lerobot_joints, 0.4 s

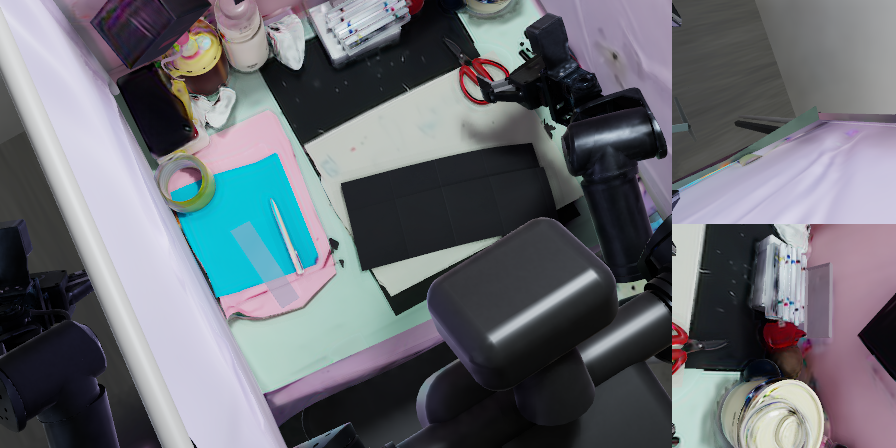R joints 12 -3 -16 -123 9 58 29, 433 -332 148, 76 9 -64, 8 -100 -5, 107. L joints -8 52 9 -115 17 82 -46, 460 430 289, 52 -23 -82, -40 -92 1, 107. Camera 105 183 1462, 17 -10 -98, -51 -86 0
{"right_j1.pos": 12.4, "right_j2.pos": -3.2, "right_j3.pos": -15.6, "right_j4.pos": -122.5, "right_j5.pos": 9.4, "right_j6.pos": 58.0, "right_j7.pos": 28.6, "right_grip.pos": 100, "left_j1.pos": -8.4, "left_j2.pos": 52.4, "left_j3.pos": 8.6, "left_j4.pos": -115.2, "left_j5.pos": 17.2, "left_j6.pos": 81.8, "left_j7.pos": -46.4, "left_grip.pos": 100}

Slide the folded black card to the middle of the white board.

{"right_j1.pos": 18.8, "right_j2.pos": 0.0, "right_j3.pos": -17.4, "right_j4.pos": -129.4, "right_j5.pos": -39.0, "right_j6.pos": 74.7, "right_j7.pos": -27.5, "right_grip.pos": 100, "left_j1.pos": -8.4, "left_j2.pos": 52.4, "left_j3.pos": 8.6, "left_j4.pos": -115.2, "left_j5.pos": 17.2, "left_j6.pos": 81.8, "left_j7.pos": -46.4, "left_grip.pos": 100}
